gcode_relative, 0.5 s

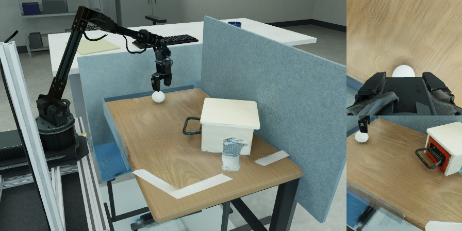R 361 200 72, 3 -1 -100, -83 -55 -2, 55. Camera 73 -727 471, 30 83 -47, 94 -34 0

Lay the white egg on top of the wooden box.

G91 G1 X-0.7 Y5.8 Z-2.1 A0.4 B0.8 C-0.6 S56.0
